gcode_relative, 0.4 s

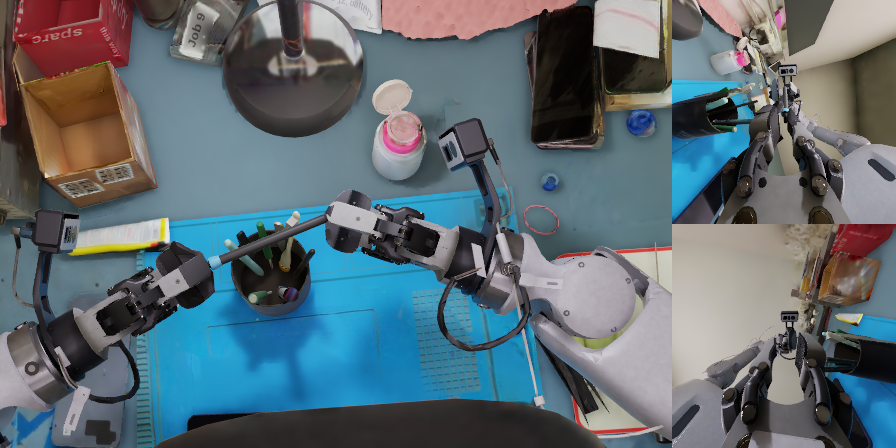R 385 -6 216, 34 93 13, 18 7 -98, 27. L 338 124 219, 50 -86 3, -19 -7 98, 5. Camera 189 1 1022, 23 -1 -97, -4 -100 0

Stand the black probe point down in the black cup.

T1 G91 G1 X-4.4 Y13.3 Z0.6 A0.0 B0.0 C0.0 S27.6
T2 G91 G1 X0.0 Y0.0 Z0.0 A0.0 B0.0 C0.0 S0.0
